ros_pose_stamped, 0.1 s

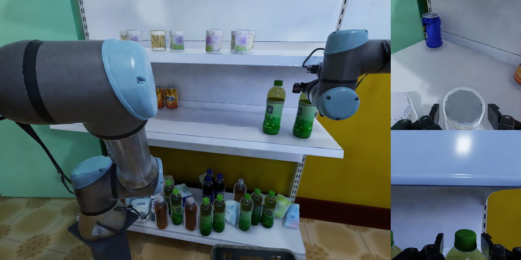R 564 -20 747, 97 24 -7, 24 -97 0, 56. L 340 686 620, 44 67 -60, 84 -55 0, 71. Camera -292 -57 908, 78 48 -40, 52 -86 -1
right_pose: {position: {x: 0.5641, y: -0.0198, z: 0.7473}, orientation: {x: -0.726, y: -0.090, z: -0.677, w: 0.083}}
right_gripper: {position: 0.0559}
left_pose: {position: {x: 0.3404, y: 0.6856, z: 0.6203}, orientation: {x: -0.788, y: -0.425, z: -0.392, w: 0.212}}
left_gripper: {position: 0.0713}

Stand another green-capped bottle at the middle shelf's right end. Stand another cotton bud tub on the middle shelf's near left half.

right_pose: {position: {x: 0.4941, y: -0.0257, z: 0.7013}, orientation: {x: -0.727, y: -0.082, z: -0.678, w: 0.075}}
right_gripper: {position: 0.0557}
left_pose: {position: {x: 0.2949, y: 0.6296, z: 0.6315}, orientation: {x: -0.785, y: -0.435, z: -0.386, w: 0.214}}
left_gripper: {position: 0.0723}
